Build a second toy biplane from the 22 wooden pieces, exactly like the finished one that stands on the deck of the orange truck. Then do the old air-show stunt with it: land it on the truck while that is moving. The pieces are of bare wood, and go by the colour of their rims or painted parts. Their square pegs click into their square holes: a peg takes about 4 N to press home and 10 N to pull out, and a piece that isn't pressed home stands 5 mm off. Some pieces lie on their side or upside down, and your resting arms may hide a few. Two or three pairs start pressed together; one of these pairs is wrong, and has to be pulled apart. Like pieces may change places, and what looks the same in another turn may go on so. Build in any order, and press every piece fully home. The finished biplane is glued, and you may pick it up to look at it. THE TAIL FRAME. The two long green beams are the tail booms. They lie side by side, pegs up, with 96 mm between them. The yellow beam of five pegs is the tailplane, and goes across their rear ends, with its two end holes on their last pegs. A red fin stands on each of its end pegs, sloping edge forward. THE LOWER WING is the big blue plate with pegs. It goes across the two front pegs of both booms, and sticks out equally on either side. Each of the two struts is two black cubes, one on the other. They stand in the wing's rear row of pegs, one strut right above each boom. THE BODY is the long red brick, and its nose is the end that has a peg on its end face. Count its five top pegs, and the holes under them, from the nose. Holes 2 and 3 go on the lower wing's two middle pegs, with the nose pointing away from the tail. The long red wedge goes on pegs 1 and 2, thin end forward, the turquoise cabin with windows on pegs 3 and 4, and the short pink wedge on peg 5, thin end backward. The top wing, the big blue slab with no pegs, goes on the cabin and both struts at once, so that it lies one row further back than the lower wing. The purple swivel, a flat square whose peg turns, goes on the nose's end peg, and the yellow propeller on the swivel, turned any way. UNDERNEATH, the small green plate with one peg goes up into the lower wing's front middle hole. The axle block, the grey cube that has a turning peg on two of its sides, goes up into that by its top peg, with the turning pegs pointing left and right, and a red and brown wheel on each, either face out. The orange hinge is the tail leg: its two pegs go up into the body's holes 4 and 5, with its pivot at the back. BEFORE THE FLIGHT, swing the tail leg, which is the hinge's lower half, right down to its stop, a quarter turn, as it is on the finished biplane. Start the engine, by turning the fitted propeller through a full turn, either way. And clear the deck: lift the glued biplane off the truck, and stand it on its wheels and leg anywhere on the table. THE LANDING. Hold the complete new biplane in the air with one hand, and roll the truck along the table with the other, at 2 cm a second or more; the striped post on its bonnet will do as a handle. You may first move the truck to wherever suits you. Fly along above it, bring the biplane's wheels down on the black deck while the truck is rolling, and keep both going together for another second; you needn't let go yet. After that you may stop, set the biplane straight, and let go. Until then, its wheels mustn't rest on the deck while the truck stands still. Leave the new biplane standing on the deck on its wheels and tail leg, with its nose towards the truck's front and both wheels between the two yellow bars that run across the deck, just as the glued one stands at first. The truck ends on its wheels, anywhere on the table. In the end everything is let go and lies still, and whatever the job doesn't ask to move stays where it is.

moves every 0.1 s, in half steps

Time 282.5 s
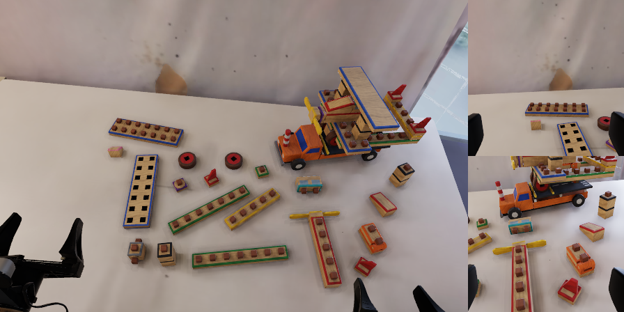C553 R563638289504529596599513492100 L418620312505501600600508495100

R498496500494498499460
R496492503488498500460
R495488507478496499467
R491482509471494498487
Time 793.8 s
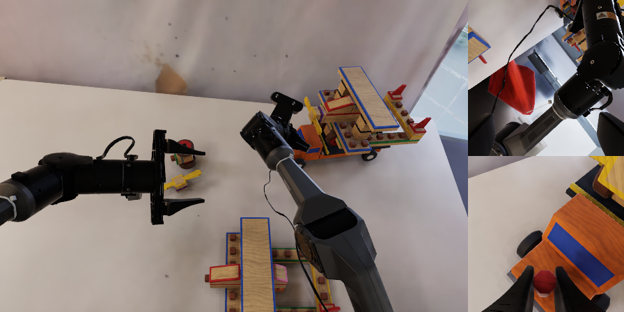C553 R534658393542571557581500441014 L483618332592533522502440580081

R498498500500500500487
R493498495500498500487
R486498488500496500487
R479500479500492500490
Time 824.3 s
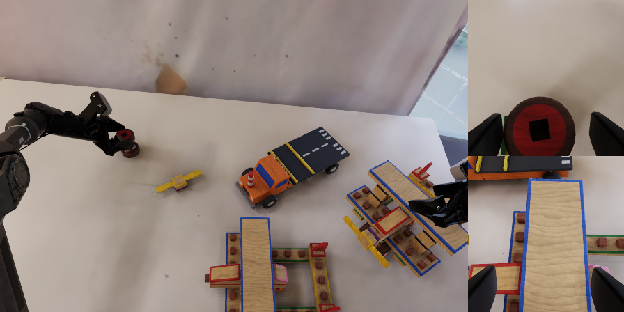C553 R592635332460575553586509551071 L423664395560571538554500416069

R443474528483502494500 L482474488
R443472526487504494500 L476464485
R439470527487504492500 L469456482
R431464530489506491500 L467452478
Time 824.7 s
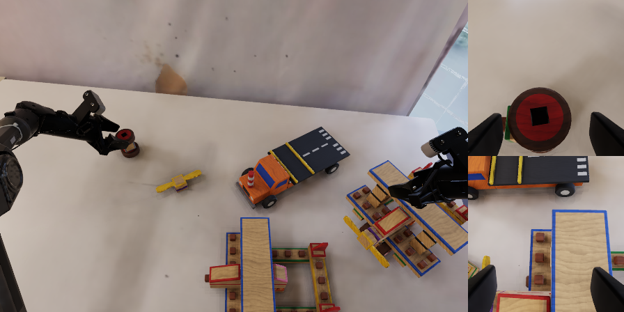C553 R583631336463580547586510550071 L420661394560570538554499416069

R452476521491506493500 L475462483
R454474516495508495500 L485474490
R448468517497508492500 L493484495
R438458523497510492500 L495488495
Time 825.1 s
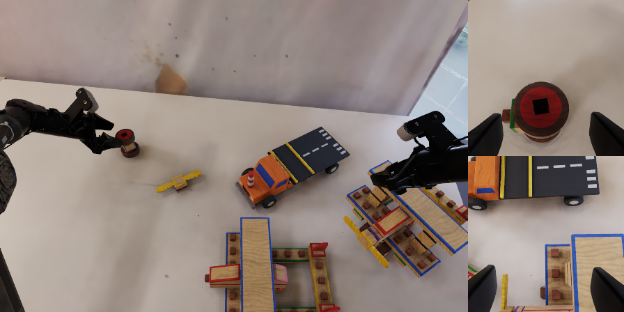C553 R572625340468584545588509547071 L418658392560570539554500416069

R454468518497506494500 L495488497
R453470512499508496500 L495488497
R445470510499510496500 L495488497
R431464509499512494500 L496490499
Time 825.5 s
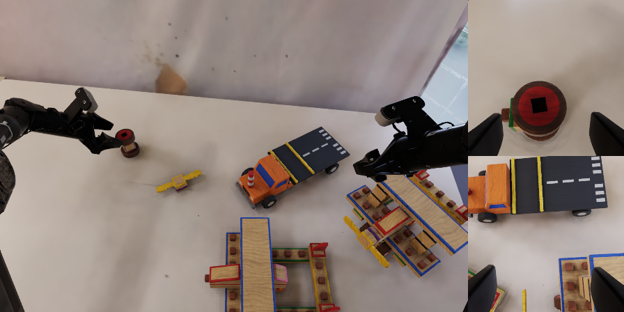C553 R563620342472585545590507544071 L418657392560570538553500415069

R422462507499514496500 L496494501
R422464503502514498500
R421468499502516498500
R420474493500516500500
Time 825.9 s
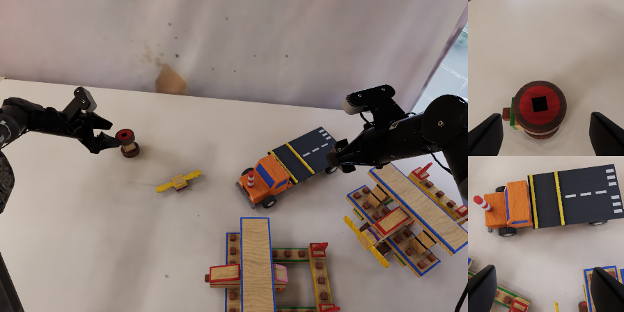C553 R551615342475586545592506539071 L417657392560570538553500415069

R419480485500518502500
R423484480500518502500
R424494474498518502500
R425504468496518501500
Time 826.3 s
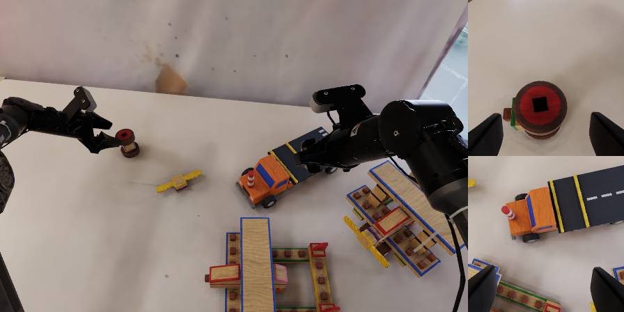C553 R537612339479586547595507531071 L417656392560570538553501415069

R426510464496518501500
R433520457494520501500
R439528452494518501500
R443532449494518499500
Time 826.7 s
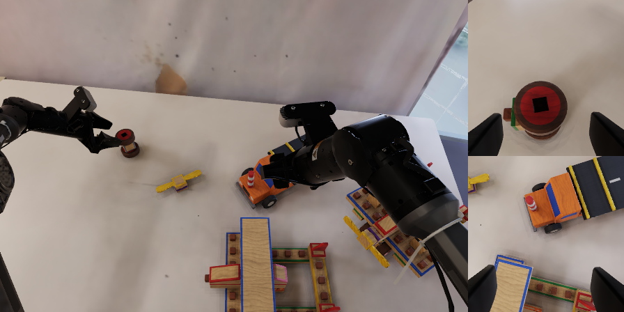C553 R523615330483588545598508521071 L417656392560570538553501415069

R448538445495516497500
R456544441495516497500
R460548441495516495500
R468550440497516494500
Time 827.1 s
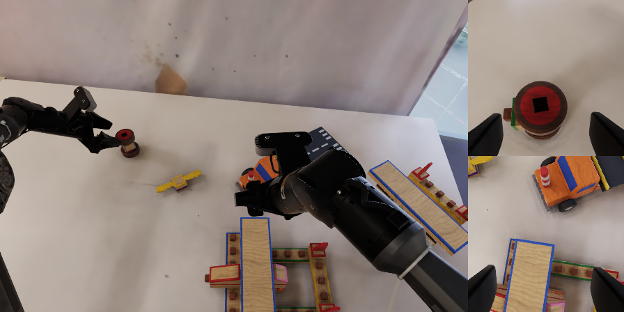C553 R515621320489590542599507512071 L417656392560570538553501415069

R473552437499514492500
R477552437499514492500
R486536459501510496500
R490536459503508495500
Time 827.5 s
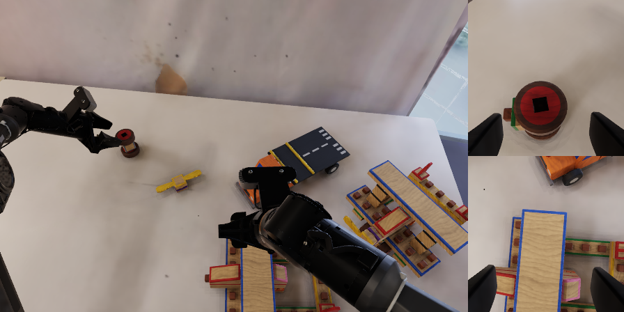C553 R511628310495591542600503505071 L417656392560570538553501415069

R489540451505508495500
R488548441507508493500
R492536459505506495500
R495532466508506497500
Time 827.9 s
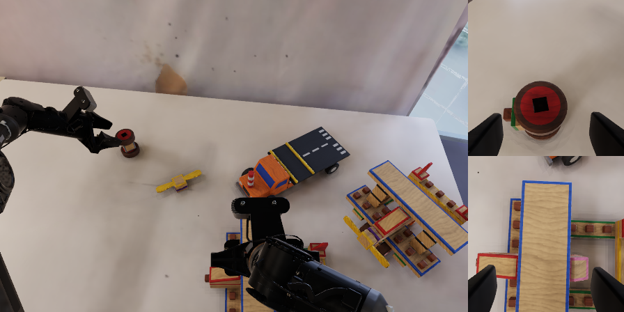C553 R509634302499590544600501502071 L417656392560570538553501415069

R498528470508504497500
R498530468510504497500
R500526472508502497500
R500520482506502499500
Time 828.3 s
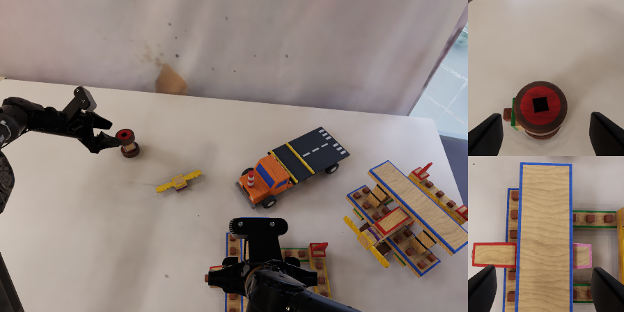C553 R508639296501588547600499499071 L417656392560570538553501415069

R501520492
R502520498504500499500
R502522500
R502522502
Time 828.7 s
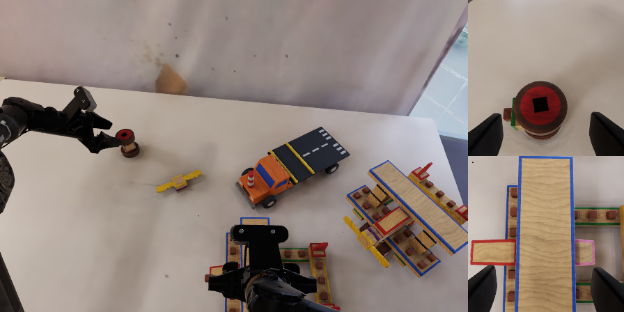C553 R508641296500588548600501498071 L417656392560570538553501415069

R502524502504498497500
R502526502503498495500
R502522500
R502516502
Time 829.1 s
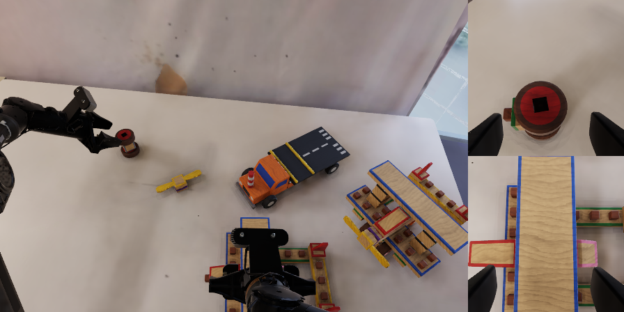C553 R508642296500587550600501498071 L417656392560570538553501415069

R502514500
R502512502
R502512502
R504512501
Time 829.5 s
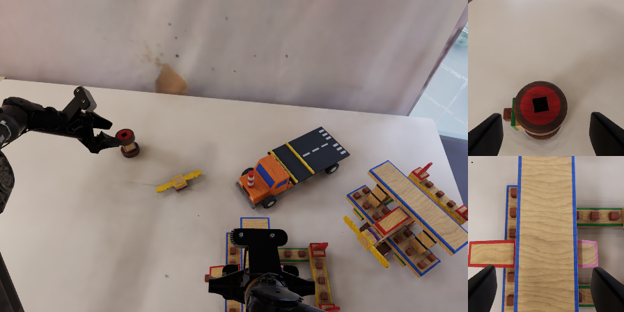C553 R508643296500587550600500498071 L417656392560570538553501415069

R504510499
R502508500
hold
hold
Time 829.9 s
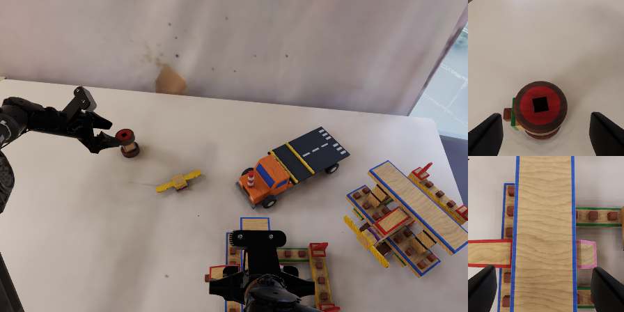C553 R508644296501587550600499499071 L417656392560570538553501415069

hold
hold
R501512508
R502526518500500502500
R502524516
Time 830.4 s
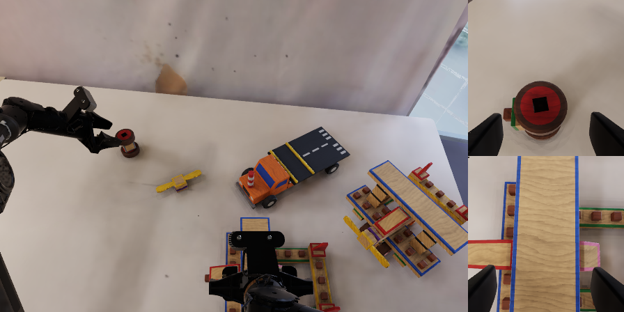C553 R508646296501587550600499500071 L417656392560570538553501415069

R502524518
R500522518
R502524518
R502520516
